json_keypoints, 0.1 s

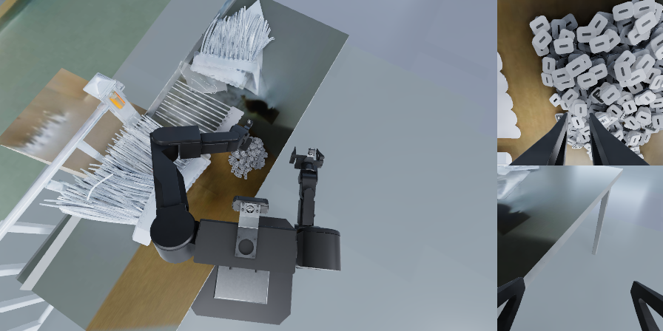R 446 -229 73, 93 1 -36, 1 -100 0, 99. L 440 79 48, 4 1 -100, -39 -92 -3, 20. Camera -5 4 1212, 29 2 -96, 10 -99 1
{"right": {"points": [334.1, -230.3, 115.9, 445.6, -169.9, 72.8, 446.5, -289.1, 72.8]}, "left": {"points": [434.9, 78.0, 168.4, 431.9, 61.0, 47.9, 447.5, 97.9, 49.0]}}

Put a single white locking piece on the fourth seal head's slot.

{"left": {"points": [434.7, 78.2, 164.0, 431.8, 61.8, 43.5, 447.5, 98.9, 44.8]}}
